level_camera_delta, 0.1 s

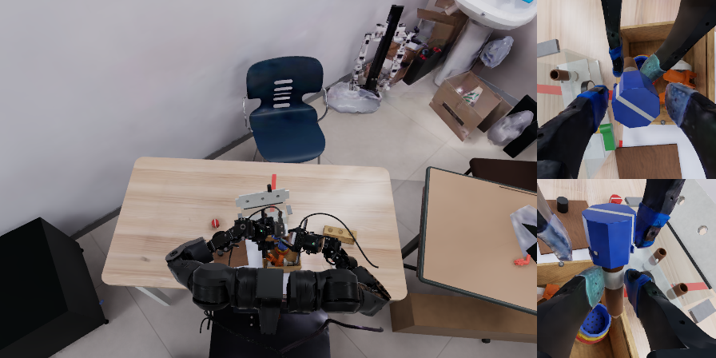R 54 1160 429, -86 38 34, 22 -33 92, 16. L 38 1141 423, 57 80 19, 3 21 -98, 45. Camera 1324, 1 86 50, 100 -1 0

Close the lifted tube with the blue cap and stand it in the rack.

R507508501500501497486 L500500500500500500501
